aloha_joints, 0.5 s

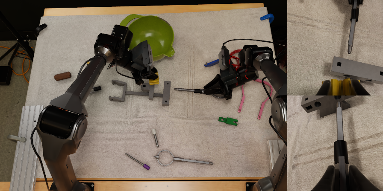R joints 2 118 -74 62 -55 -75, 353 -148 41, -13 82 -55, 91 -11 -39, 14. L joints -17 114 -89 60 43 57, 390 42 104, -9 -69 -72, -97 -10 21, 19. Camera -33 17 968, 37 6 -93, 0 -100 -7
[-0.295, 1.996, -1.546, 1.043, 0.752, 0.996, 0.19, 0.041, 2.061, -1.300, 1.088, -0.965, -1.306, 0.14]

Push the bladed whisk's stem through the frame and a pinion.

[-0.313, 2.087, -1.589, 0.962, 0.752, 1.245, 0.00, 0.041, 2.061, -1.300, 1.088, -0.965, -1.306, 0.00]
